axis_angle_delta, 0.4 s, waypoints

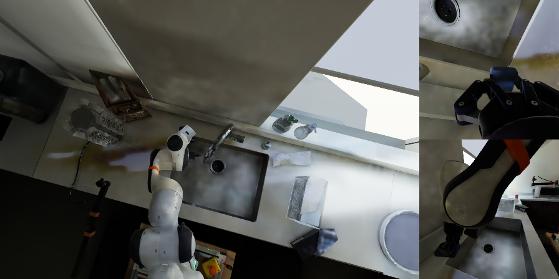R 652 186 70, 23 7 -97, -28 96 1, 51. Camera 449 -28 1356, 19 5 -98, 27 -96 0

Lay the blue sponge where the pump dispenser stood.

position: 5.5 -1.2 -3.8; rotation: -0.15 0.16 -0.98 5.2; gripper: 1.1
